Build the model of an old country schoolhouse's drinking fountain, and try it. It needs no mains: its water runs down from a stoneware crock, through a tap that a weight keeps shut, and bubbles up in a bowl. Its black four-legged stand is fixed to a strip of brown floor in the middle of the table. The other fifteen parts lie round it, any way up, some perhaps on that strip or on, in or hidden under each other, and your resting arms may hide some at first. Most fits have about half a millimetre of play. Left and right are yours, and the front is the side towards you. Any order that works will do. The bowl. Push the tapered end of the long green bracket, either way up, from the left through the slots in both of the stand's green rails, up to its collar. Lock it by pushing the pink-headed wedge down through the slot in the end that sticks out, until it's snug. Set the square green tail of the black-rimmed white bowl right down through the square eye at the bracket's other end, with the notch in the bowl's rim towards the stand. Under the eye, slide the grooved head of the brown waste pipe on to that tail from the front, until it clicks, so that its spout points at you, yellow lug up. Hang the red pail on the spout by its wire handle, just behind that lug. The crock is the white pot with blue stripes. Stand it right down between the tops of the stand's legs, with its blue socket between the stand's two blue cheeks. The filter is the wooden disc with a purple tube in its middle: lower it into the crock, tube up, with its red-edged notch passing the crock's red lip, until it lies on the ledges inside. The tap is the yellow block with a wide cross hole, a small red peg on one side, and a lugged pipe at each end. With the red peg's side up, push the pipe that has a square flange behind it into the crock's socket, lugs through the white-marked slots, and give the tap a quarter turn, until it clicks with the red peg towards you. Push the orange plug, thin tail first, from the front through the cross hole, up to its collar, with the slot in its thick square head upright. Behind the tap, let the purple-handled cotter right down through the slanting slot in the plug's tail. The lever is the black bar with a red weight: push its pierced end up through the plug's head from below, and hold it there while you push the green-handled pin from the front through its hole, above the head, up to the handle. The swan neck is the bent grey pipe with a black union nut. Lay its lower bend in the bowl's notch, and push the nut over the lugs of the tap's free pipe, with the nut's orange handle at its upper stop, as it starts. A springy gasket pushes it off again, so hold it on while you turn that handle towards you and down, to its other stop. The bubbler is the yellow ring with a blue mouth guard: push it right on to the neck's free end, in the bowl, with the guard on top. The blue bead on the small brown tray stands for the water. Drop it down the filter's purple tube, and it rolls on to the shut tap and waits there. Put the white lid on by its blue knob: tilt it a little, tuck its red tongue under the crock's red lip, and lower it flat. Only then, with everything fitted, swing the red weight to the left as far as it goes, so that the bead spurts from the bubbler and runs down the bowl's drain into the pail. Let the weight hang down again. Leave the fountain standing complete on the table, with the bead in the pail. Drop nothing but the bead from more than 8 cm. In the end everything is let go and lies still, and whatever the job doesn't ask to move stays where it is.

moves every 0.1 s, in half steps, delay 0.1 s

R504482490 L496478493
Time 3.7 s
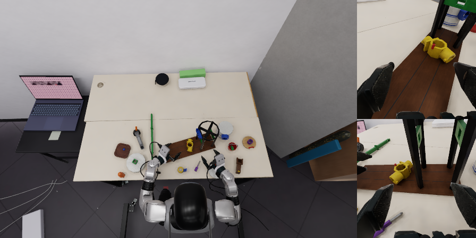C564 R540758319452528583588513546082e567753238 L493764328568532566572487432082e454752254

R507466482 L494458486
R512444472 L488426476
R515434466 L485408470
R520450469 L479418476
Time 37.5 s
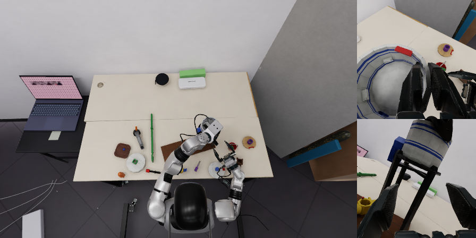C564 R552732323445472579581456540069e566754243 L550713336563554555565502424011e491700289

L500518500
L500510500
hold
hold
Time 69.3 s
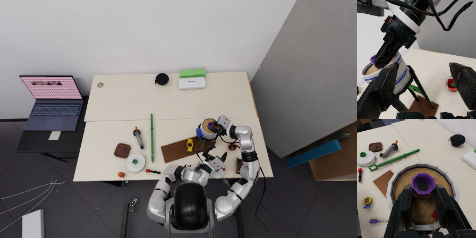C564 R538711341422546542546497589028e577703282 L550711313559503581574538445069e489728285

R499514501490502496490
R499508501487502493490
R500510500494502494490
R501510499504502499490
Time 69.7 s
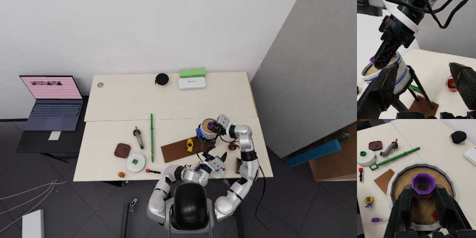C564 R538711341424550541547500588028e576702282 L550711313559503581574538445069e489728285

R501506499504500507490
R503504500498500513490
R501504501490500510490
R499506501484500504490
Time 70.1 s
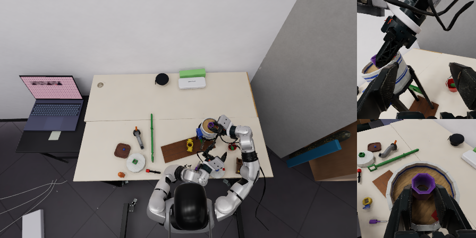C564 R538711341422546542547499588028e577703281 L550711313559503581574538445069e489728285

R497510500489500494490
R494512500496500487490
R496512499501500493490
R497508500503500500490
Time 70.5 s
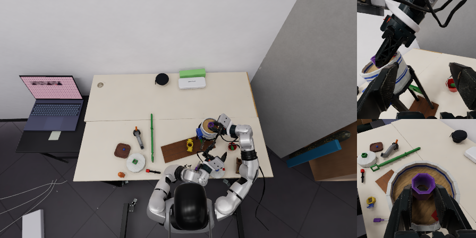C564 R538711341423550541547501588028e576702282 L550711313559503581574538445069e489728285

R499506499
R499506499
R499508499
R499508499
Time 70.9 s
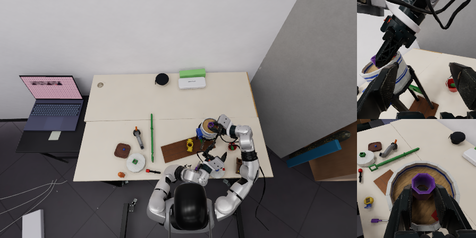C564 R538711341423548542547499588028e577702282 L550711313559503581574538445069e489728285

R499508499
R499508499
R497508500
R497508500
R499508499
R499506499
R497506500
R497506500
R497506500
R499512499497500503490
R500516497496498507490
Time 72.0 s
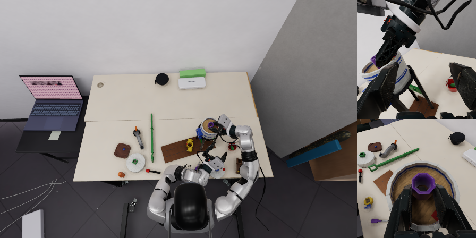C564 R538711341423547542547499588028e577703281 L550711313559503581574538445069e489728285

R501516499497500506490
R500518500494500503490
R497518500493500501490
R497518500493500499490
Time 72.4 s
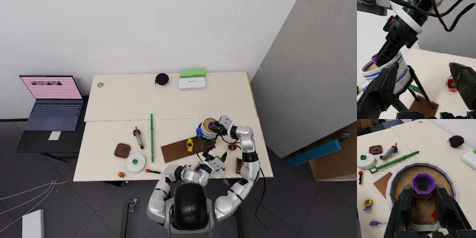C564 R539711341421544543547499588028e578704281 L550711313559503581574538445069e489728285

R497518500493500499490
R499518499493500499490
R499516499494500500490
R497516500494500500490
R497518500493500499490
R497518500493500499490
R497518500493500499490
R497516500494500500490
R499514499494500500490
R499516499493500499490
R497518500493500499490
R499510499
R499502499497500500490
R499496499
R499492499500498500490
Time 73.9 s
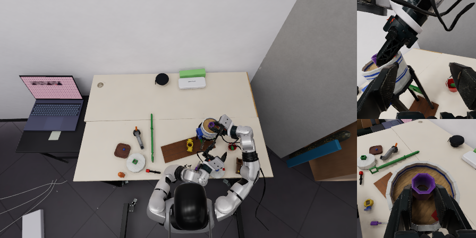C564 R539711341421544543548500588028e577703281 L550711313559503581574538445069e489728285

R500494500
R500494500
R500496500
R500496500
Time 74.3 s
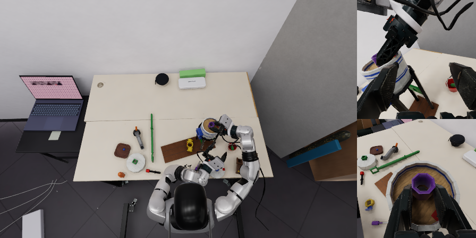C564 R539711341421545542547501588028e577703281 L550711313559503581574538445069e489728285

R500494500
R500496500
R500496500
R500496500
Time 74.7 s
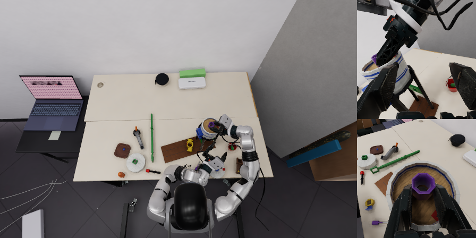C564 R539711341421545542547501588028e577703281 L550711313559503581574538445069e489728285

R500496500
R500496500
hold
R500496500
R500496500
R500498500497502503490
R500500497494502506490
R500500497494500506490
R500502497496500504490
R500504497
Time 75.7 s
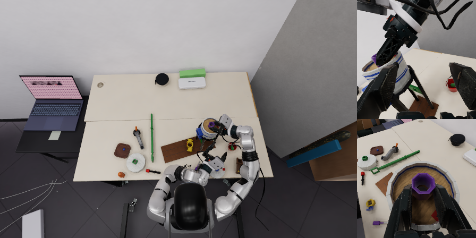C564 R539711341421544542548503588028e577703281 L550711313559503581574538445069e489728285

R497504497
R499506496
R499508496
R500508497
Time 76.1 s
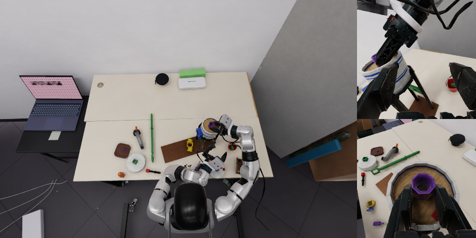C564 R539711341421544542548502588028e577703281 L550711313559503581574538445069e489728285

R501510499
R500514500
R500518500
R500518500
